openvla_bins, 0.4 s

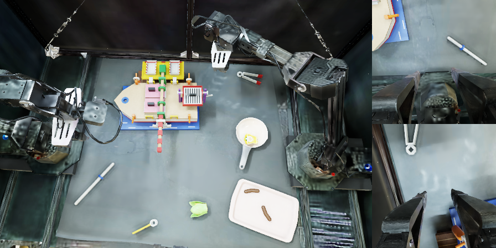R 142 -212 894, 30 36 88, -21 93 -31, 34. L -284 14 702, 16 35 92, -6 94 -35, 45. Camera 899, 0 -35 -94

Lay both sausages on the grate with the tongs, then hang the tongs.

164 122 156 122 148 132 193 128 128 128 128 128 128 183
